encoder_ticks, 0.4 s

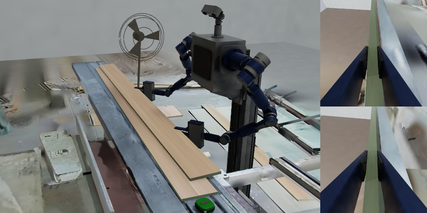R joints -128 55 128 -48 37 -36 110, 195 -954 26, 60 -80 -3, -5 0 -100, 15. L joints -47 -101 131 -79 41 -32 88, 203 -65 27, 59 -80 -3, -5 0 -100, 15. Camera 950 1673 865, -32 -88 -34, -94 35 0
595,2670,3507,1498,2471,1634,3298,15,1516,903,3537,1148,2517,1682,3049,15

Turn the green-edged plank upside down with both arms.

507,2712,3609,1284,2501,1829,3171,0,1544,965,3609,991,2532,1852,2930,0
